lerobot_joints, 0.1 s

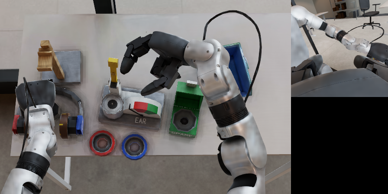R joints -76 -26 29 37 14 38 53, 347 14 276, -62 76 -20, 78 58 -21, 54, tips -27 54 130, -29 117 127, -56 47 56. L joints -40 36 -42 33 36 30 -6, 370 228 49, 0 1 -100, 100 -2 0, 53, tips 14 46 127, 13 108 132, 44 34 51. Camera 39 1 1029, 34 -1 -94, -3 -100 0
{"right_j1.pos": -76.4, "right_j2.pos": -26.2, "right_j3.pos": 28.5, "right_j4.pos": 36.7, "right_j5.pos": 13.8, "right_j6.pos": 38.2, "right_j7.pos": 53.2, "right_grip.pos": 56, "right_thumb_x.pos": -27.5, "right_thumb_y.pos": 53.7, "right_thumb_z.pos": 129.7, "right_index_x.pos": -29.2, "right_index_y.pos": 117.2, "right_index_z.pos": 127.0, "right_middle_x.pos": -56.3, "right_middle_y.pos": 47.2, "right_middle_z.pos": 56.0, "left_j1.pos": -39.9, "left_j2.pos": 36.2, "left_j3.pos": -42.0, "left_j4.pos": 32.6, "left_j5.pos": 36.3, "left_j6.pos": 29.5, "left_j7.pos": -5.8, "left_grip.pos": 56, "left_thumb_x.pos": 13.6, "left_thumb_y.pos": 46.2, "left_thumb_z.pos": 126.6, "left_index_x.pos": 12.9, "left_index_y.pos": 108.3, "left_index_z.pos": 132.3, "left_middle_x.pos": 43.9, "left_middle_y.pos": 34.2, "left_middle_z.pos": 51.5}

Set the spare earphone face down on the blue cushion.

{"right_j1.pos": -76.4, "right_j2.pos": -26.2, "right_j3.pos": 28.5, "right_j4.pos": 36.7, "right_j5.pos": 13.8, "right_j6.pos": 38.2, "right_j7.pos": 53.2, "right_grip.pos": 62, "right_thumb_x.pos": -27.4, "right_thumb_y.pos": 54.0, "right_thumb_z.pos": 129.7, "right_index_x.pos": -29.1, "right_index_y.pos": 117.1, "right_index_z.pos": 127.0, "right_middle_x.pos": -56.3, "right_middle_y.pos": 47.2, "right_middle_z.pos": 56.0, "left_j1.pos": -39.9, "left_j2.pos": 36.4, "left_j3.pos": -41.7, "left_j4.pos": 32.5, "left_j5.pos": 35.9, "left_j6.pos": 29.2, "left_j7.pos": -5.5, "left_grip.pos": 62, "left_thumb_x.pos": 13.6, "left_thumb_y.pos": 46.5, "left_thumb_z.pos": 126.6, "left_index_x.pos": 12.7, "left_index_y.pos": 107.7, "left_index_z.pos": 132.2, "left_middle_x.pos": 43.9, "left_middle_y.pos": 34.2, "left_middle_z.pos": 51.5}
